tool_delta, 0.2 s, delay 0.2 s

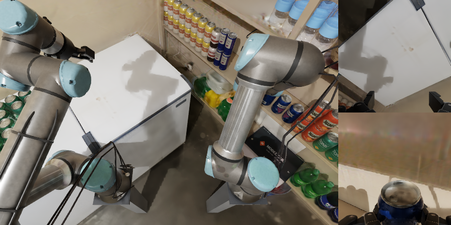R 479 762 889, 44 42 79, 88 0 -48, 61. L -349 507 550, -2 87 50, -100 -1 -1, 87. Camera 977, -2 85 52, 100 2 0

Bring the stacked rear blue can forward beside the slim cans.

R487477489500500500459 L500500500500500500501
